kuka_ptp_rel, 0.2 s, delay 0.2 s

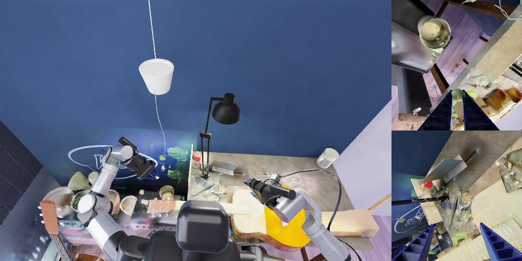R joints 26 -90 -63 -138 -103 64 -3, 347 -261 249, 64 28 -72, -46 -61 -64, 67. L joints -60 66 -27 -73 105 94 30, 439 227 131, 5 -53 -85, 62 -65 44, 16. Camera -128 0 1157, 68 2 -73, 5 -100 3

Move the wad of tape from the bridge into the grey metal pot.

R: PTP_REL {A1 0.31, A2 -1.10, A3 -0.08, A4 0.35, A5 0.47, A6 0.79, A7 2.45}
R: GRIP(72.1)
L: PTP_REL {A1 -0.03, A2 -1.12, A3 -1.41, A4 -0.05, A5 -2.22, A6 -1.12, A7 -0.05}
L: GRIP(0.1)
